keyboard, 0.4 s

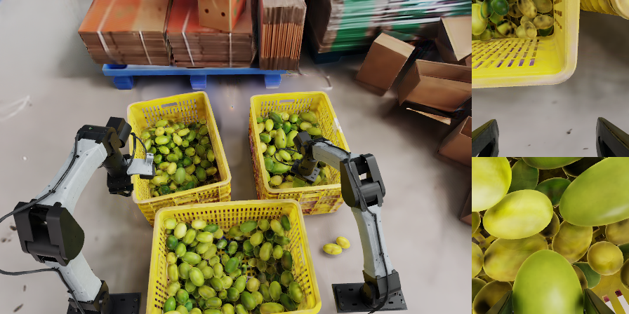R 283 1036 557, -1 100 0, 87 1 -49, 47. L -332 808 418, -1 100 -1, 21 -1 -98, 70. Camera 1163, 1 84 54, 100 -2 0

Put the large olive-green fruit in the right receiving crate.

R> s1 x11
